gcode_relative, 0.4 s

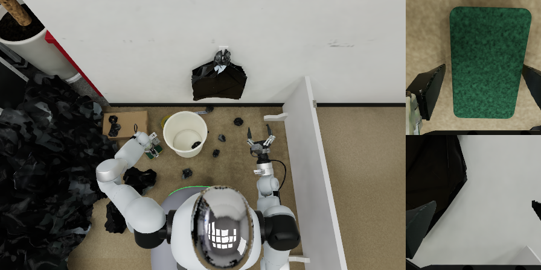R 464 -232 468, 97 14 20, -1 -79 61, 100. L 441 380 15, 4 -4 -100, -72 -69 0, 82. Camera 36 40 1557, 33 0 -95, 1 -100 0

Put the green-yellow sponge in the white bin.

T2 G91 G1 X-0.9 Y-1.0 Z-0.4 A-0.5 B-0.1 C0.0 S62.6
